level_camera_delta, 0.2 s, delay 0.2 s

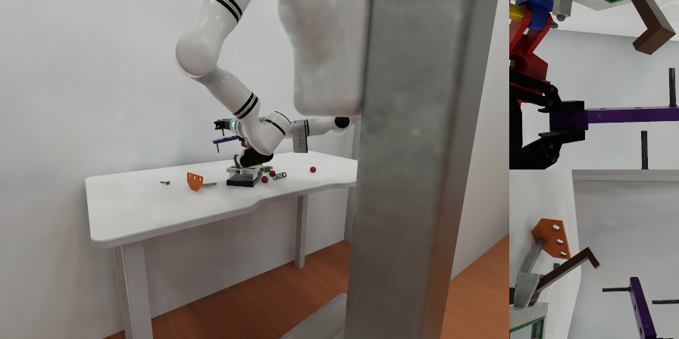R -43 104 899, -99 12 9, -13 -99 -7, 17. L -104 57 862, -44 0 90, -89 14 -43, 11. Camera 273, 0 24 97, 100 0 0

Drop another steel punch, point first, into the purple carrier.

R500500500500500500486 L503505503501500500489
